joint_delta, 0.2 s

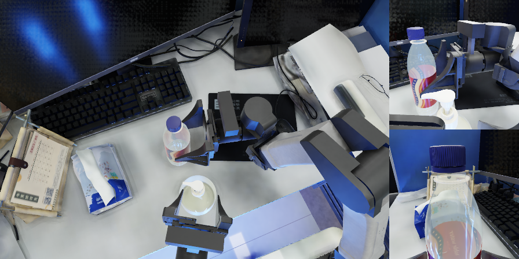R joints 14 121 48 73 -63 2, 386 -49 89, 22 97 0, 97 -22 -3, 74. L joints -69 96 35 51 -39 -5, 244 -48 115, 86 -49 -14, -50 -87 -2, 74. Camera 149 2 754, 36 -14 -92, -36 -93 0

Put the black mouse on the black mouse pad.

R442418467390441435499 L463420454445456480500
